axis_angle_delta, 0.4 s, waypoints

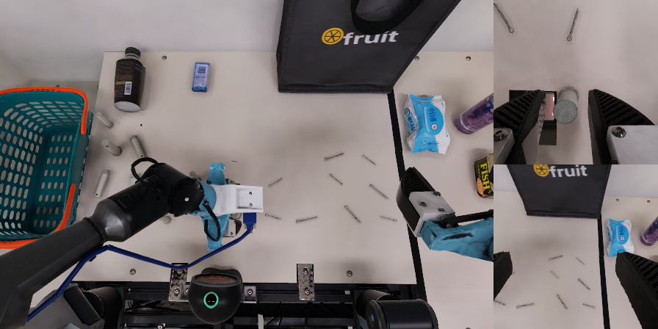R 199 -282 332, 77 2 -64, 4 -100 2, 96. L 193 8 50, 0 -35 -94, -100 0 1, 38. Camera 107 -24 691, 29 1 -96, 1 -100 -1

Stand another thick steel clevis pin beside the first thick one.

right position: 0.0 0.0 0.0
left position: -0.1 1.6 3.5; rotation: -0.12 -0.13 0.98 1.4; gripper: 3.9
